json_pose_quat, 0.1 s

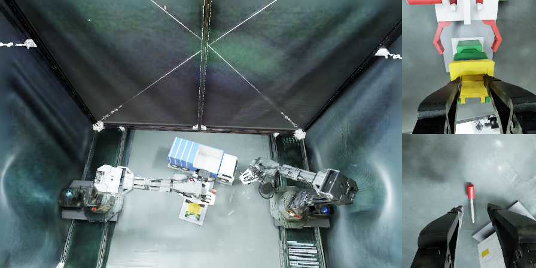R 126 -267 65, -5 -1 -100, -51 86 2, 30. L -15 7 142, -1 1 -100, -25 -97 0, 30. Camera -218 11 1257, 44 -2 -90, 3 -100 3
{"right": {"position": [0.126, -0.267, 0.065], "rotation": [0.026, 0.267, -0.963, -0.001], "gripper": 0.030}, "left": {"position": [-0.015, 0.007, 0.142], "rotation": [0.003, -0.992, 0.125, 0.004], "gripper": 0.030}}

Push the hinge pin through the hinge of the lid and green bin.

{"right": {"position": [0.123, -0.272, 0.058], "rotation": [0.029, 0.287, -0.957, 0.009], "gripper": 0.029}, "left": {"gripper": 0.000}}
